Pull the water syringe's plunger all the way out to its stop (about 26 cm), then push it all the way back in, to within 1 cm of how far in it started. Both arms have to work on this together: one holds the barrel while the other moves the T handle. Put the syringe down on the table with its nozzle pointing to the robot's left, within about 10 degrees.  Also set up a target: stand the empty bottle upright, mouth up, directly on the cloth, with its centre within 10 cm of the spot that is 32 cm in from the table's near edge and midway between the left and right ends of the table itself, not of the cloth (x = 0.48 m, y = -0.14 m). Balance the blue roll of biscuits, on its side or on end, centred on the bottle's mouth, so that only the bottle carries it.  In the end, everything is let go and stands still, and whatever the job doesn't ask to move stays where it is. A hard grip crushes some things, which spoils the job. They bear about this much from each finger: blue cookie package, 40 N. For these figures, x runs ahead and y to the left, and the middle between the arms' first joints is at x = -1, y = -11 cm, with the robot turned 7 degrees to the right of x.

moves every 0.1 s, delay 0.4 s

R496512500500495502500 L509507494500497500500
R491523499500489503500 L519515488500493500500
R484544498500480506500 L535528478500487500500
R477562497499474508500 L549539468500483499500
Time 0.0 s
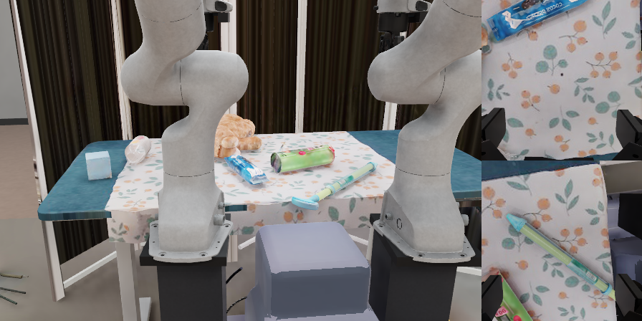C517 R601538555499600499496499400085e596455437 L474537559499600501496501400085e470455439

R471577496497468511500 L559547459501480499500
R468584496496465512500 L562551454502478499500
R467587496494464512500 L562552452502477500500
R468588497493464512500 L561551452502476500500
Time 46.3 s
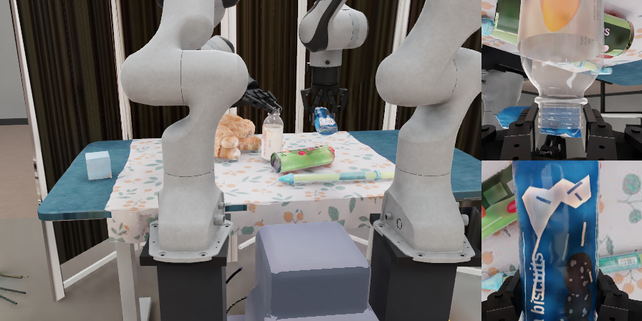C517 R561573567501600501600499493048e598446474 L529571605567544441565503576030e474481542

L501501503
L501499502
L501498502
L500498502
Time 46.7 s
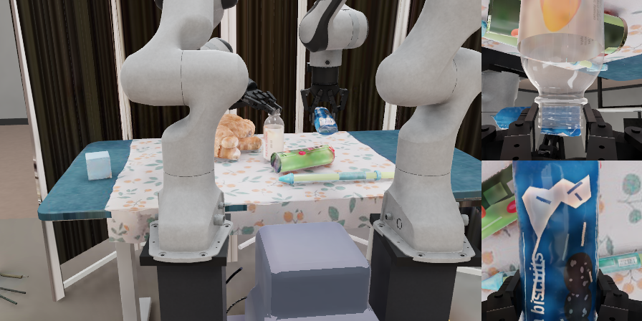C517 R561573567501600501600499493048e598446474 L530571606569543442564500577030e474481543

hold
hold
hold
hold
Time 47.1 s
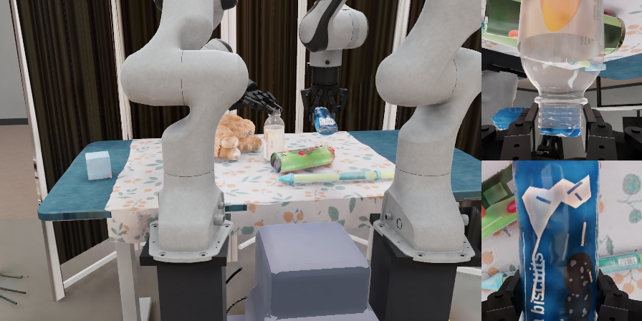C517 R561573567501600501600499493048e598446474 L530572607570542442564499577030e473482543

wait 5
L500502499
L500504499
L500505499
L500505499
L500504500500500500540
L500502500500500500540
L500501500501500500540
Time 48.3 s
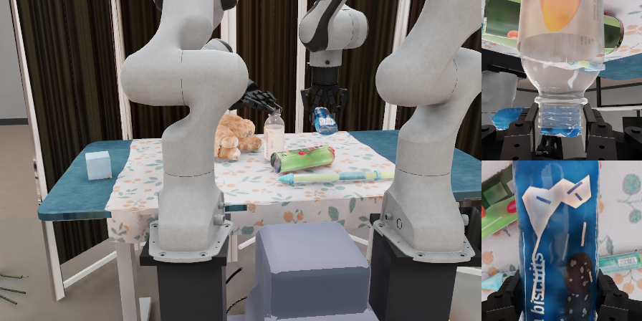C517 R561573567501600501600499493048e598446474 L530572607570542442564499577030e473482543

L500501500501500500534
L500501500501500500522
L500501500501500500510
hold
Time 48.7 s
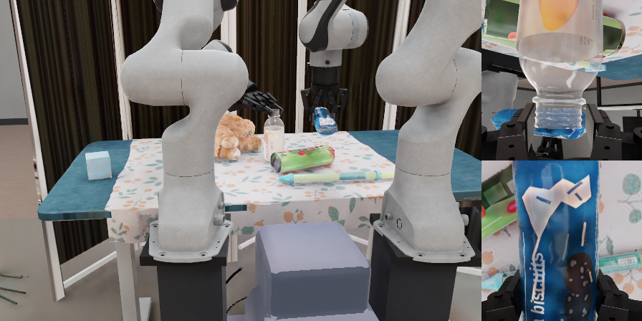C517 R561573567501600501600499493048e598446474 L530572607570542442564499577045e473483544

hold
hold
hold
hold
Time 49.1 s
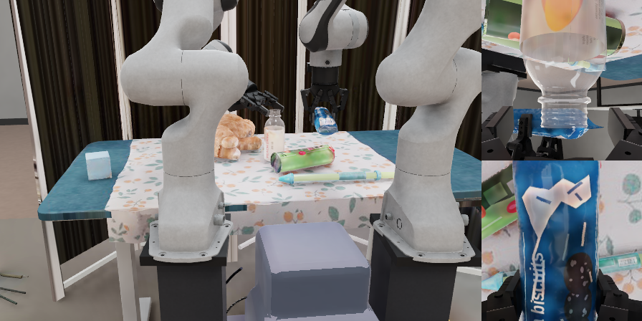C517 R561573567501600501600499493048e598446474 L530572607570542442564499577073e473483544

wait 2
R492496511499497499490 L496492502
R484493521499495499490 L492484505
R470484539499489498490 L482475508
R459479555499485498490 L472467508501499499500
R449475569498481497490 L456470503503496497500
R444476577497479496490 L444476498505494496500
R440483581497478495490 L431490489508492494500
R438490583496478495490 L424501479509490493500
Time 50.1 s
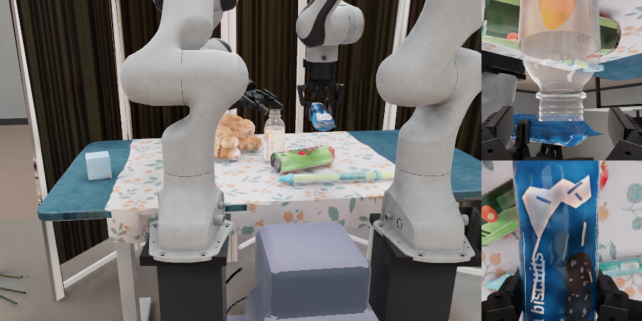C517 R558570569501600502600499496048e598446474 L529571608570543443564498577073e473483544

R443506575496480496490 L424507473509490492500
R449519567496482496490 L429510472510489493500
R462531549497487497490 L444507476509490494500
R474537533497490498490 L457504480508491495500
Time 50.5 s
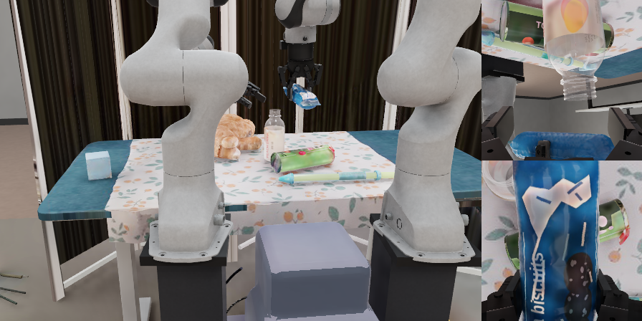C517 R544557589503600504599497516048e591448487 L512566611574544450560490580073e467479541

R483535519497493499490 L478499486505494496500
R489529511498495499490 L493495491503496498500
R491521508499496500490 L503494494
R491516507500497501490 L506493496
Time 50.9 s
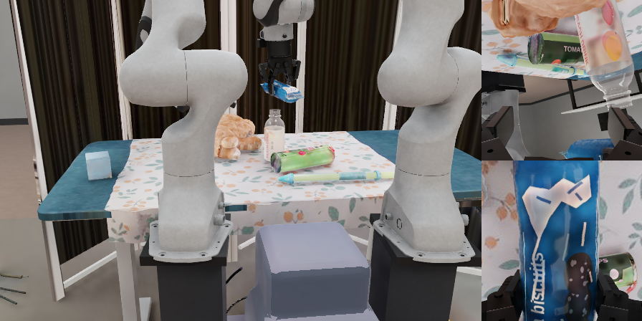C517 R532556604505600504595494530048e581453501 L491571606581543460552480583073e459475537

R490513507500497501490 L506493496
R491513507500497501490 L506494496
R491513506 L505495496
R491513506 L503496497
